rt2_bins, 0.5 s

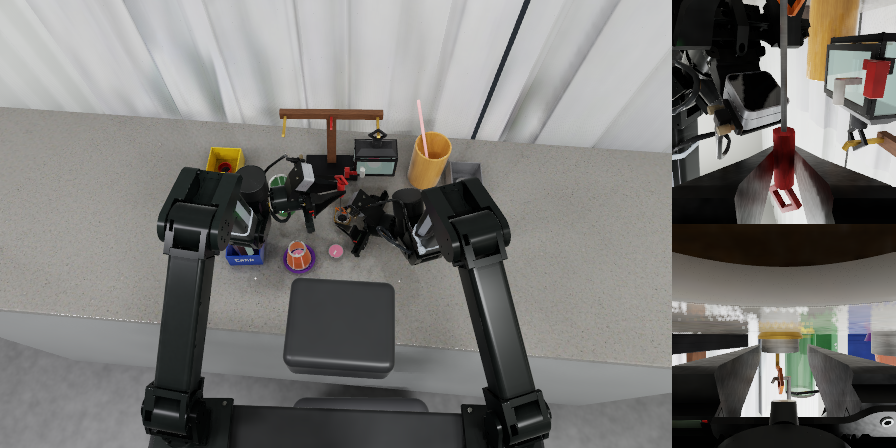R 454 5 19, 39 82 -42, -90 44 0, 44. L 453 16 147, 22 -98 0, 98 22 0, 15. Camera -17 17 920, 45 1 -89, 2 -100 0

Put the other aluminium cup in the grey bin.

0 129 128 128 129 128 128 174 128 128 128 128 128 128 255
